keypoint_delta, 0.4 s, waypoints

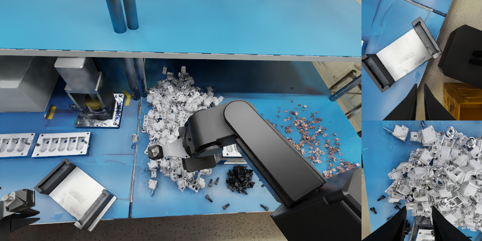R 59 432 143, -5 100 6, -20 -7 98, 35. L -273 420 1, 31 94 14, 41 0 -91, 9. Camera 553, 7 86 51, 100 -8 0

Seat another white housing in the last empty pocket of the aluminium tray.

R496498501502502501500499509 L500500500498500504502500496
